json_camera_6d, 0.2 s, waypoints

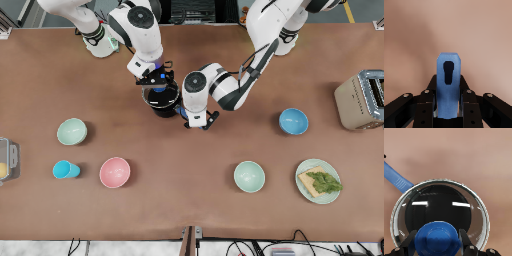R -143 -181 844, -2 34 94, -100 7 -5, 63. L 17 -27 912, 2 32 95, -65 73 -24, 28. Camera 940, -1 -32 -95
{"right": {"position": [-0.143, -0.181, 0.844], "rotation": [0.082, 0.938, -0.336, -0.996, 0.071, -0.046], "gripper": 0.063}, "left": {"position": [0.017, -0.027, 0.912], "rotation": [0.763, 0.608, -0.219, -0.646, 0.726, -0.236], "gripper": 0.028}}

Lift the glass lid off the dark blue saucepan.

{"right": {"position": [-0.141, -0.194, 0.836], "rotation": [0.091, 0.942, -0.323, -0.996, 0.091, -0.016], "gripper": 0.022}, "left": {"position": [0.016, -0.026, 0.912], "rotation": [0.763, 0.609, -0.215, -0.646, 0.727, -0.232], "gripper": 0.000}}
